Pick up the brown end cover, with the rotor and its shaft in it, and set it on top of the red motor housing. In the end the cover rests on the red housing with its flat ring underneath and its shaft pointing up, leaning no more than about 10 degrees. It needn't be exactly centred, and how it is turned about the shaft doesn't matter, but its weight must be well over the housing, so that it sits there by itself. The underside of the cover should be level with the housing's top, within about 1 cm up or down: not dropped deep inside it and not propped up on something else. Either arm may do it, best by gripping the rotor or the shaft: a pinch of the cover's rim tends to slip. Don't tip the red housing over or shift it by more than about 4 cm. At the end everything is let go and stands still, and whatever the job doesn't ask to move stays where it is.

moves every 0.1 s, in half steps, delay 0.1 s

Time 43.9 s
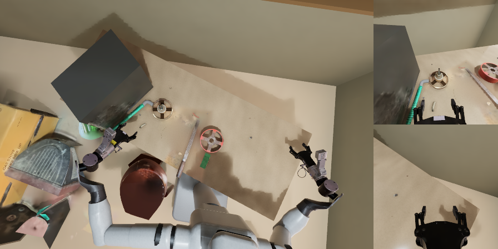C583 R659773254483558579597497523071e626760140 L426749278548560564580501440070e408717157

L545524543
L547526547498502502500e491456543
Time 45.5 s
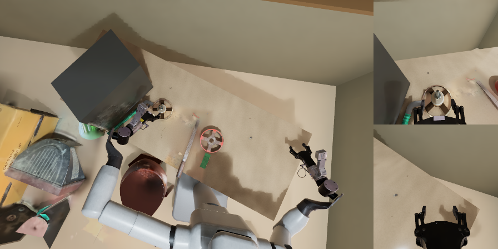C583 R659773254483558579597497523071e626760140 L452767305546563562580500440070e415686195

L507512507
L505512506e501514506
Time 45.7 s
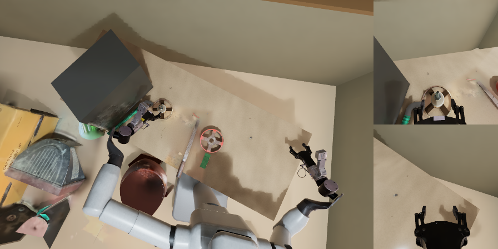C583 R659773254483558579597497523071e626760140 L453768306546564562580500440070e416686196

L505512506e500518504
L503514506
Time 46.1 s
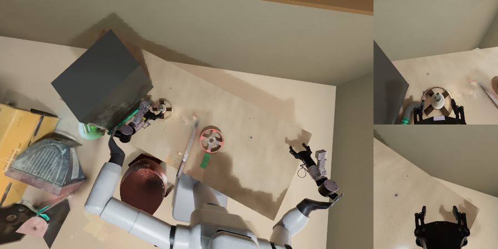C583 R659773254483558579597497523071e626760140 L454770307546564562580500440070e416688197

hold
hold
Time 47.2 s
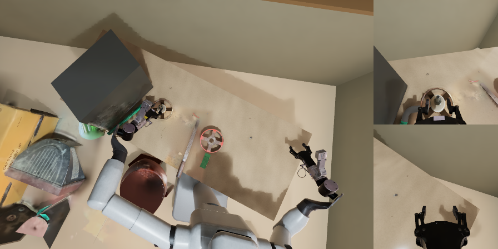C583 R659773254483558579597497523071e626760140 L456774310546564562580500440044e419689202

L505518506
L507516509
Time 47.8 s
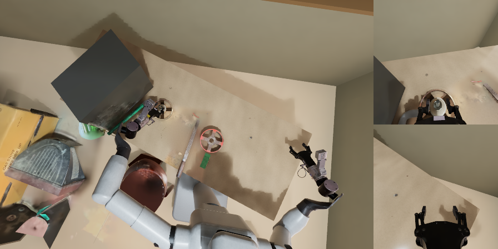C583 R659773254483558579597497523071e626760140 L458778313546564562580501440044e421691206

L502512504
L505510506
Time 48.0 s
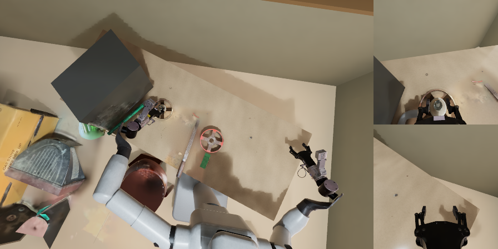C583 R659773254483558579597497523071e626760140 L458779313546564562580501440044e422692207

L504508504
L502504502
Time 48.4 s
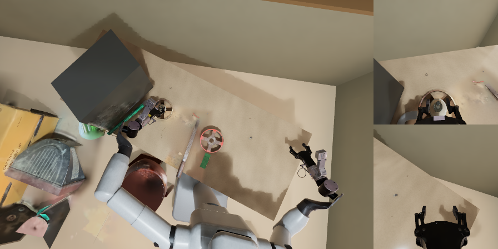C583 R659773254483558579597497523071e626760140 L458780314546564562580501440044e423692208

hold
L500500500500500500460
L500500500500500500460
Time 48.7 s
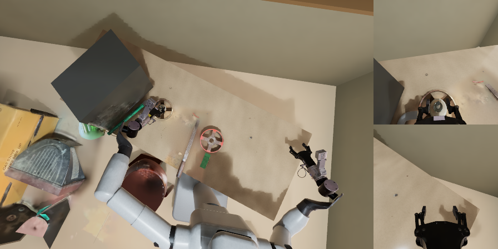C583 R659773254483558579597497523071e626760140 L458780314546564562580501440031e423692208

L500500500500500500469
L500500500500500500488
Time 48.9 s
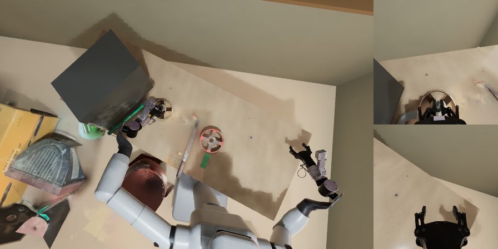C583 R659773254483558579597497523071e626760140 L458780314546564562580501440011e423692208

L500500500500500500490
L500500500500500500490
L500500500500500500490
L500478500500502500490
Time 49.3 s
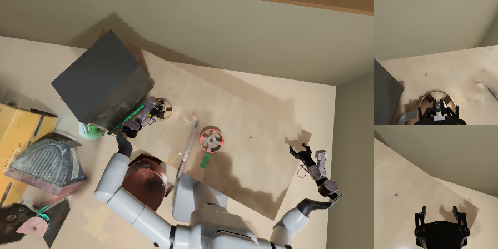C583 R659773254483558579597497523071e626760140 L458780314546564562580501440011e422692207

L500458498500506500490
L508418497502510498490
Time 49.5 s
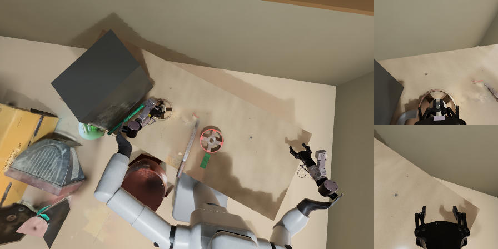C583 R659773254483558579597497523071e626760140 L458780311546566559579500438011e422691206

L517384504506512497490
L546386493508512495490
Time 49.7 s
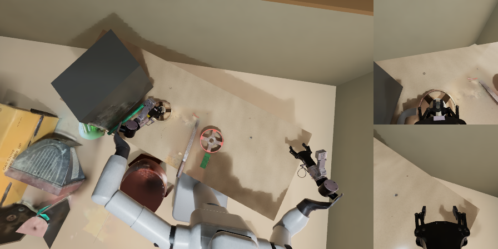C583 R659773254483558579597497523071e626760140 L459771310549567556576499435011e420688204

L568408475506512495490
L577442464504514498490e478502466
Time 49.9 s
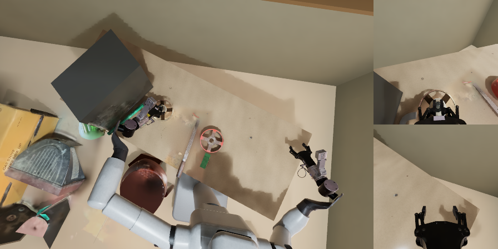C583 R659773254483558579597497523071e626760140 L465764307551566554573499432011e418687200

L571456468506512497490e481510472
L563466473506508495490
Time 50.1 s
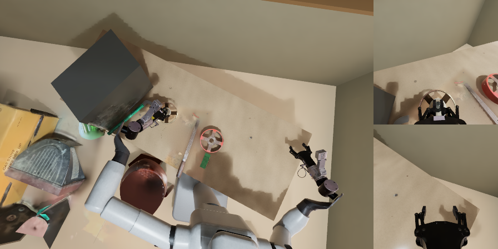C583 R659773254483558579597497523071e626760140 L471761304553566553571500429011e416687198

L565480465504510496490
L567474469506510495490
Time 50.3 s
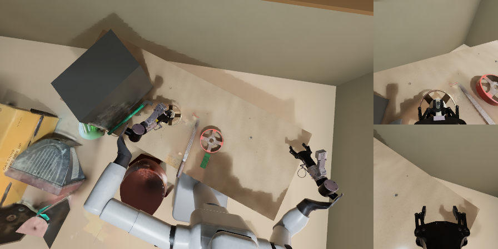C583 R659773254483558579597497523071e626760140 L477762299555566551568499427011e416688196

L565472471506510497490
L565472471504512498490
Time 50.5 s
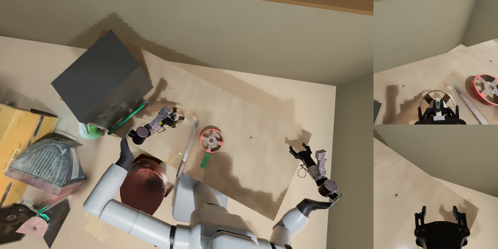C583 R659773254483558579597497523071e626760140 L483762295557566549566499425011e415688196

L567474471506512497490
L565474473506510497490e498508496
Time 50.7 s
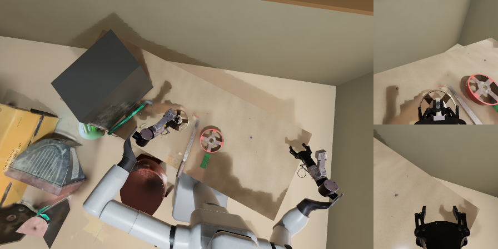C583 R659773254483558579597497523071e626760140 L489762291558566547563499423011e415688196

L567474469506510497490e498508498
L567482467504510496490
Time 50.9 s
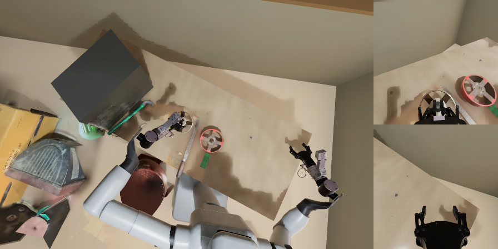C583 R659773254483558579597497523071e626760140 L495760288560565546561501421011e415688196

L562490463502510498490
L565486465502510498490
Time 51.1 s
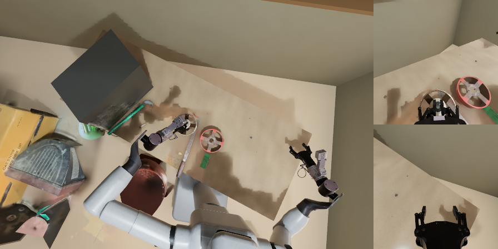C583 R659773254483558579597497523071e626760140 L501760284561566544558500419011e415688196

L568484462502512498490
L566486463502512498490
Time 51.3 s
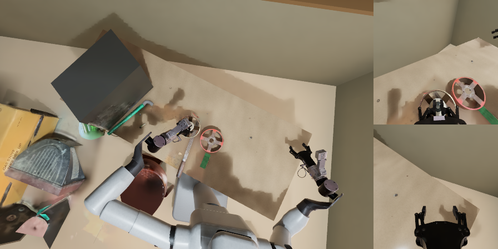C583 R659773254483558579597497523071e626760140 L507760280563566542555500417011e416688197

L566486463502510498490
L568486462504510498490e508508515
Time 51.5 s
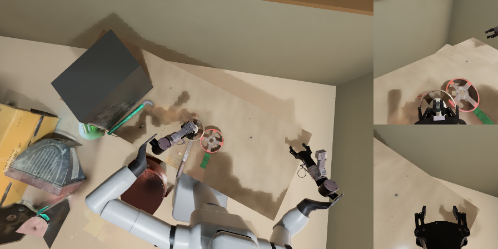C583 R659773254483558579597497523071e626760140 L513760277564566540553500415011e417687199

L566486463504512498490e508508515
L564488463502512496490
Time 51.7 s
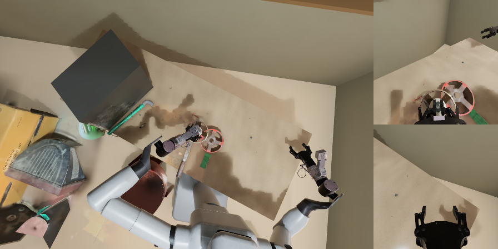C583 R659773254483558579597497523071e626760140 L519760272566565538550500413011e418688201

L564488463502510498490
L563488465502510498490
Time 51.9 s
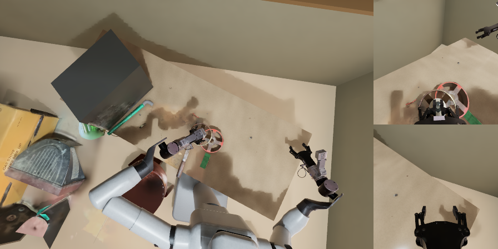C583 R659773254483558579597497523071e626760140 L524760269567566536547500412011e420688203

L542486477502508498490
L533492484504506498490
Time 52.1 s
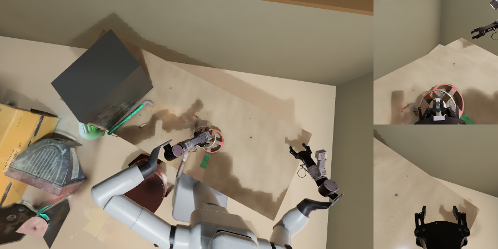C583 R659773254483558579597497523071e626760140 L529760265568566533544499410011e421687205

L531496489504504498490
L535498484502506496490
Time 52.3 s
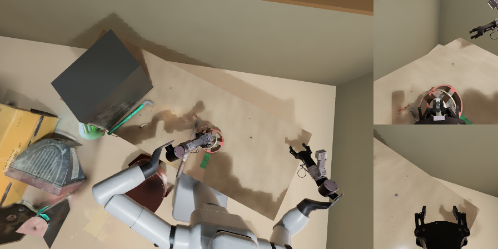C583 R659773254483558579597497523071e626760140 L531761264568566533544500410011e422687206

L529496487502506496490
L523494491
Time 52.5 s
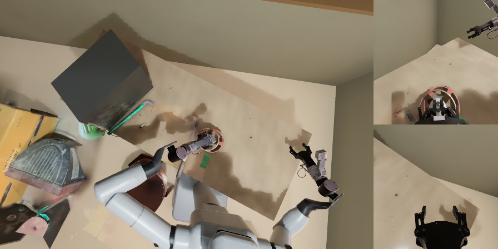C583 R659773254483558579597497523071e626760140 L533762263569565531542499409011e423687207

L519492494
L520492496
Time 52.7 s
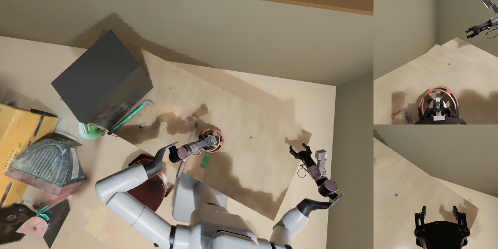C583 R659773254483558579597497523071e626760140 L535763262569566531542499409011e424687208

L518492496502504498490
L517490494
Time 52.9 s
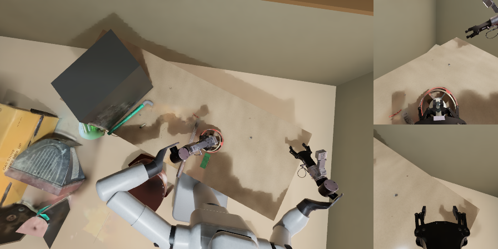C583 R659773254483558579597497523071e626760140 L536763261569566530541499409011e425687209

L516490496
L514490499
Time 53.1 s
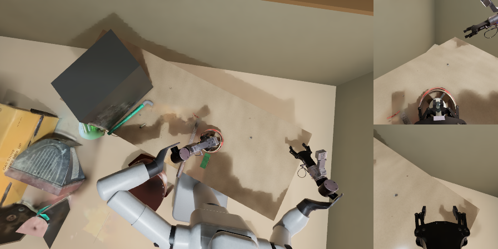C583 R659773254483558579597497523071e626760140 L536763261569566530541500409011e425687210

L512488499
L510486501
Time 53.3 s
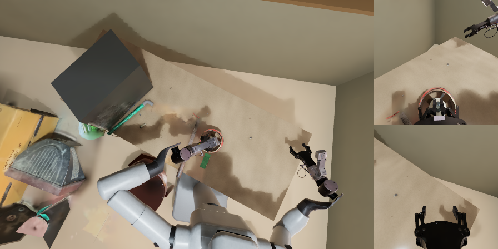C583 R659773254483558579597497523071e626760140 L537764260569566530540499409011e425687210

L508486503
L508486503
L508486503
L508486503
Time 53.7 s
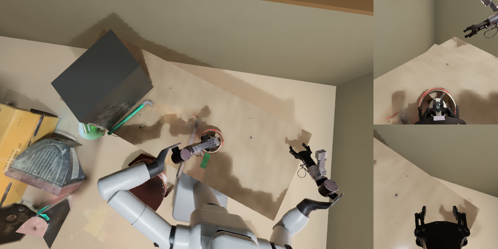C583 R659773254483558579597497523071e626760140 L537763260569565530540499409011e426687210

L504490502
L502494500
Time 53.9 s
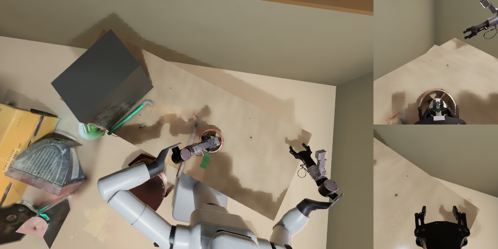C583 R659773254483558579597497523071e626760140 L538763260570565530540500408011e426687210

L502496502
L500496502
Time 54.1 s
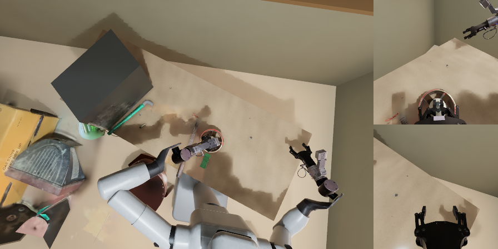C583 R659773254483558579597497523071e626760140 L538762260570565530540500408011e426687210

L500496502
hold
L501502506
L501506508
L501508510
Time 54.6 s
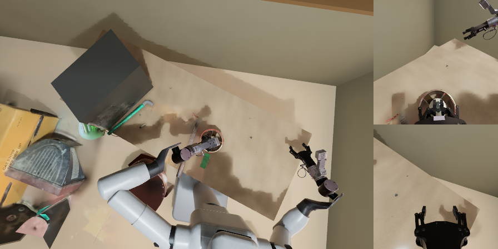C583 R659773254483558579597497523071e626760140 L538762261570564531540500408011e426687210

L500516504
L500520498
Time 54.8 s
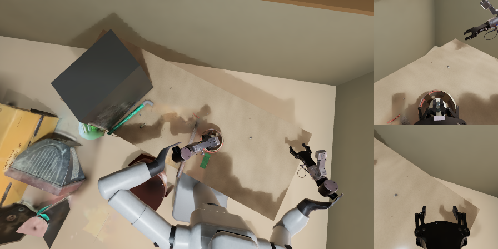C583 R659773254483558579597497523071e626760140 L538762262570564531540500408011e426687211

L500518496
L498516496
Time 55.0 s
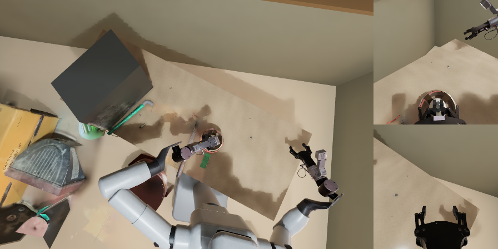C583 R659773254483558579597497523071e626760140 L539763262570564531540500408011e427688211

L498512498
L498510498
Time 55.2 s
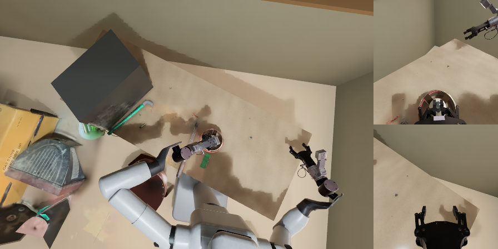C583 R659773254483558579597497523071e626760140 L539764262570564531540500408011e427688211

L498510496
L498510496
L498506498
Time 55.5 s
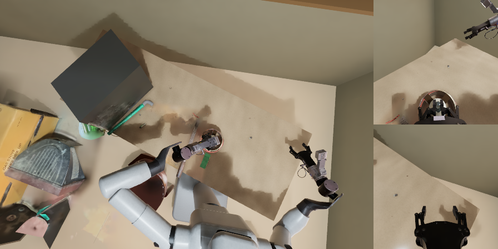C583 R659773254483558579597497523071e626760140 L538764262570564531540500408011e427688211

hold
hold
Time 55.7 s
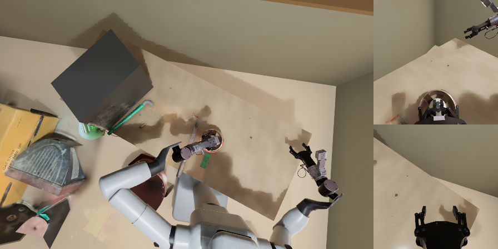C583 R659773254483558579597497523071e626760140 L538765262570564531540500408011e427688211

L500506498
L500508498
L500506500
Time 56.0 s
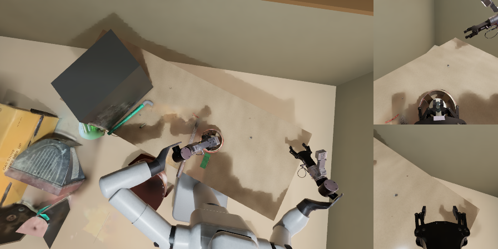C583 R659773254483558579597497523071e626760140 L539765262570564530540500408011e427688212

hold
hold
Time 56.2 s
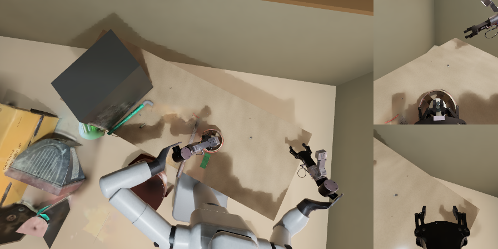C583 R659773254483558579597497523071e626760140 L539765262570564531540500408011e427688212

hold
L498502500500502500540
L498502500500502500540
L492500497500500502540
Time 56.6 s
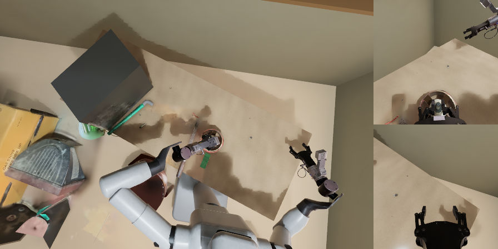C583 R659773254483558579597497523071e626760140 L539765262571564530539500408037e427688212

L487498493500500502533
L468468485500500500520
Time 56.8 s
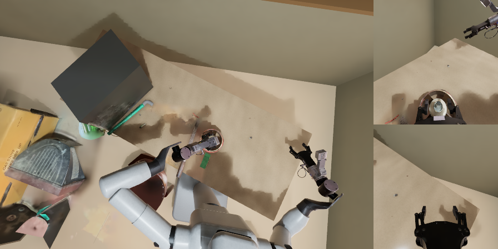C583 R659773254483558579597497523071e626760140 L538765262570564531540500408060e425688210

L447442477500500500510
L444410480
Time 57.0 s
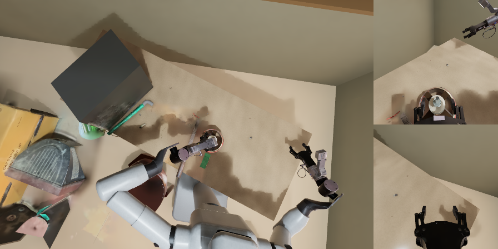C583 R659773254483558579597497523071e626760140 L533760259570565530540500408069e421688205

L448394481
L471426491
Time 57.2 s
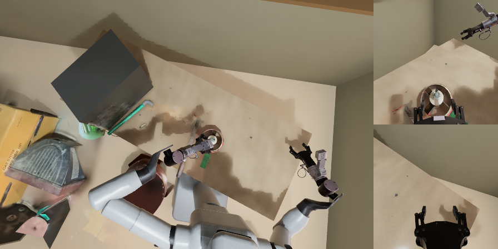C583 R659773254483558579597497523071e626760140 L527751256570565529540499408069e416687198

L492470501
L500496498
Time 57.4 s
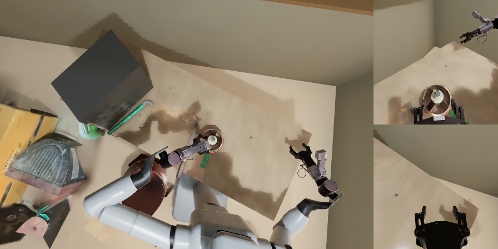C583 R659773254483558579597497523071e626760140 L526747257570564531540500408069e415687194

hold
hold
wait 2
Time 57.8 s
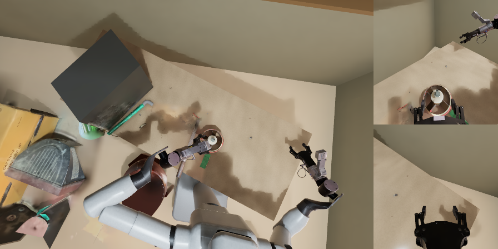C583 R659773254483558579597497523071e626760140 L526747257570564531540500408069e414687194

hold
hold
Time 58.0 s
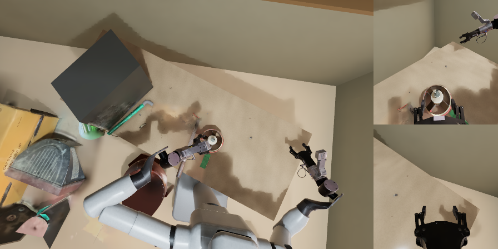C583 R659773254483558579597497523071e626760140 L526747257570564531540500408069e414687194

hold
hold
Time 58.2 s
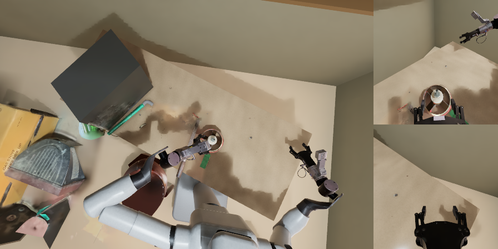C583 R659773254483558579597497523071e626760140 L526747257570564531540500408069e414687194

hold
hold
